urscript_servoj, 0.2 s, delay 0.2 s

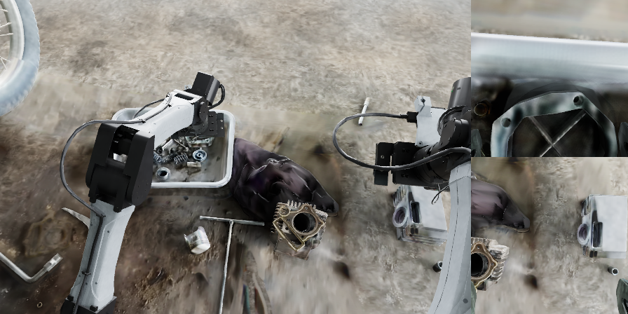R joints -13 78 98 -85 -6 -11, 272 -299 304, 44 0 -90, -1 -100 -1, 98. L joints -16 137 111 -39 -13 -23, 550 137 32, 46 11 -88, 18 -98 -2, 98. Camera -100 -39 830, 58 6 -81, 11 -99 0
servoj([-0.2340, 1.3552, 1.7091, -1.4798, -0.1050, -0.1955]) # right
rq_move(0) # right
servoj([-0.2755, 2.3990, 1.9381, -0.6758, -0.2286, -0.4019]) # left
rq_move(1) # left

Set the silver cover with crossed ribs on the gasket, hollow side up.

servoj([-0.2742, 2.4010, 1.9410, -0.6835, -0.2085, -0.4016]) # left
rq_move(0) # left
